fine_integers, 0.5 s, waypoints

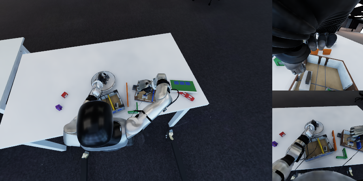R 263 -217 80, 1 0 -100, -22 -97 0, 39, tips -14 -71 135, -14 -124 133, 0 -81 80, 14 -82 76, 29 -85 72. L 466 24 32, 39 -66 -64, 89 44 9, 32, tips -7 70 135, -10 115 132, 0 80 79, 14 84 74, 31 84 74. Camera -142 -125 831, 50 -6 -87, -14 -99 0
26341,-21701,7976,-31203,3533,-159,3917,-1393,-7063,13519,-1397,-12358,13260,-14,-8069,8000,1423,-8236,7602,2906,-8457,7233,46579,2413,3194,12647,19357,-4753,3168,-727,7042,13454,-1023,11491,13237,-47,8015,7949,1430,8362,7413,3069,8401,7438

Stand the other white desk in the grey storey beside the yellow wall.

25632,-23749,7760,-31154,4177,17,4316,-1386,-7086,13514,-1390,-12335,13258,-11,-8065,8013,1423,-8236,7600,2906,-8457,7232,46586,2414,3202,12642,19357,-4747,3716,-723,7055,13450,-1021,11480,13235,-48,8017,7944,1429,8365,7407,3069,8401,7438
